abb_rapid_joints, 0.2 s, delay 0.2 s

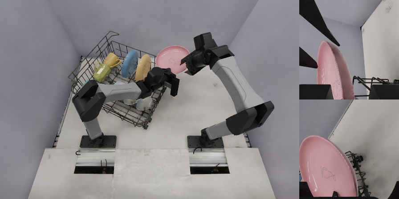R joints 20 82 89 -61 7 71, 326 -166 272, 60 9 -79, -62 -57 -53, 44. L joints -55 101 66 21 -8 73, 357 -94 219, 66 -71 -25, -35 1 -94, 13. Camera -191 10 855, 49 0 -87, 0 -100 0
T_ROB_R: MoveAbsJ [19.6,81.6,89.2,-60.7,6.8,70.7], vmax, fine, tool0;
T_ROB_R: g_MoveTo 43.9;
T_ROB_L: MoveAbsJ [-55.1,101.3,65.6,21.0,-7.7,73.3], vmax, fine, tool0;
T_ROB_L: g_MoveTo 13.1;

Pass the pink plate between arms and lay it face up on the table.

T_ROB_R: MoveAbsJ [19.0,83.1,86.5,-58.5,6.0,69.9], vmax, fine, tool0;
T_ROB_R: g_MoveTo 44.1;
T_ROB_L: MoveAbsJ [-55.1,101.1,65.8,21.4,-7.8,73.3], vmax, fine, tool0;
T_ROB_L: g_MoveTo 0.0;
